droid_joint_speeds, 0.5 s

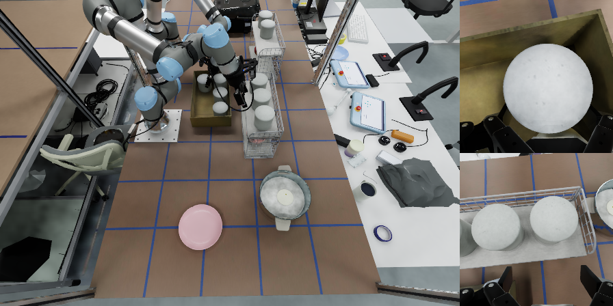R joints 56 -104 112 -118 -78 -27, 498 -484 337, 37 -3 -93, -8 -100 0, 87. L joints -126 -114 -105 -71 81 155, 284 -57 56, -37 7 -93, 19 98 0, 87. Camera 427 -1134 1008, 0 49 -87, 100 -1 -1

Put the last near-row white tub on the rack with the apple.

[0.00, 0.00, 0.00, 0.00, 0.00, 0.00, 0.00, 0.00, 0.00, 0.00, 0.00, 0.00, 0.00, 0.46]
